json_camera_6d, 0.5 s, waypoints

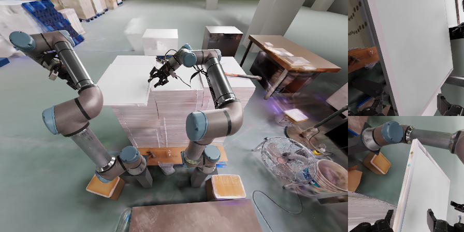R -147 -220 812, -77 57 29, -55 -37 -75, 56. L -556 -172 758, 68 62 39, 67 -31 -68, 88. Camera 567, 1 -66 -75
{"right": {"position": [-0.147, -0.220, 0.812], "rotation": [0.325, 0.733, -0.598, -0.554, -0.365, -0.748], "gripper": 0.056}, "left": {"position": [-0.556, -0.172, 0.758], "rotation": [0.295, -0.722, 0.626, 0.668, -0.313, -0.675], "gripper": 0.088}}

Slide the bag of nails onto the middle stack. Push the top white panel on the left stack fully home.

{"right": {"position": [-0.117, -0.243, 0.817], "rotation": [0.286, 0.762, -0.581, -0.598, -0.332, -0.730], "gripper": 0.056}, "left": {"position": [-0.539, -0.162, 0.726], "rotation": [0.256, -0.722, 0.643, 0.743, -0.278, -0.608], "gripper": 0.088}}
